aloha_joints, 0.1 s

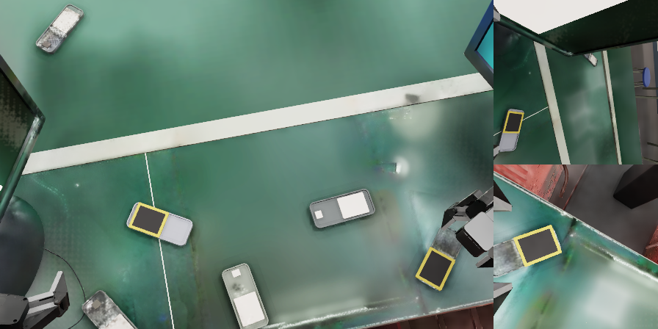R joints -4 -62 26 -96 16 -14 76, 309 -333 98, -15 29 -95, 89 46 0, 72. L joints 22 9 25 -151 -12 69 -50, 363 332 272, 79 -22 -57, -28 -96 -1, 107. Camera 134 69 1131, 34 -7 -94, -19 -98 0
[0.387, 0.165, 0.438, -2.641, -0.211, 1.210, -0.876, 1.00, -0.068, -1.082, 0.460, -1.679, 0.279, -0.237, 1.325, 0.68]

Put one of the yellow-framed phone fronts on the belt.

[0.387, 0.165, 0.438, -2.641, -0.211, 1.210, -0.876, 1.00, -0.159, -1.024, 0.529, -1.596, 0.384, -0.375, 1.349, 0.68]
